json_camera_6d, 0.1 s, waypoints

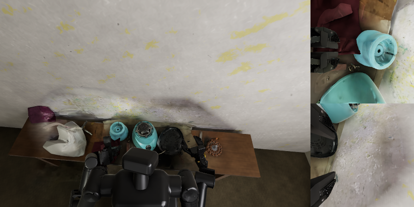R 252 254 1269, -28 -65 71, 96 -22 18, 82. L -305 350 1317, 7 0 100, 98 -16 -7, 9. Camera 1393, 2 -53 -85
{"right": {"position": [0.252, 0.254, 1.269], "rotation": [-0.038, -0.727, -0.686, 0.960, -0.217, 0.177], "gripper": 0.082}, "left": {"position": [-0.305, 0.350, 1.317], "rotation": [-0.163, -0.986, 0.013, 0.984, -0.164, -0.068], "gripper": 0.009}}

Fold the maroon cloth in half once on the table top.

{"right": {"position": [0.252, 0.254, 1.269], "rotation": [-0.038, -0.727, -0.686, 0.960, -0.217, 0.177], "gripper": 0.082}, "left": {"position": [-0.314, 0.340, 1.308], "rotation": [-0.164, -0.986, -0.004, 0.985, -0.164, -0.063], "gripper": 0.000}}
